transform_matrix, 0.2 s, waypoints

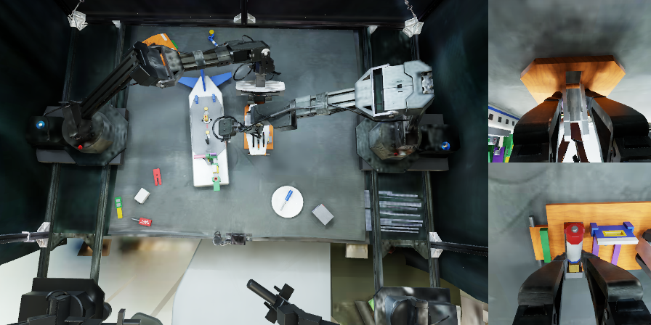R 1 -59 35, 0 -4 -100, 100 1 0, 14. L 87 -57 20, -56 -2 -83, 2 -100 1, 23. Camera -248 -16 963, 18 0 -98, 3 -100 0
right matrix: -0.013 1.000 0.000 0.001 0.999 0.013 -0.043 -0.059 -0.043 -0.001 -0.999 0.035; gripper: 0.014
left matrix: 0.829 0.023 -0.559 0.087 0.014 -1.000 -0.020 -0.057 -0.559 0.009 -0.829 0.020; gripper: 0.023

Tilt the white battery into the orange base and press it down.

right matrix: -0.014 1.000 -0.001 0.001 0.998 0.014 -0.062 -0.068 -0.062 -0.002 -0.998 0.030; gripper: 0.000
left matrix: 0.840 0.014 -0.543 0.087 0.016 -1.000 -0.002 -0.052 -0.543 -0.006 -0.840 0.020; gripper: 0.000
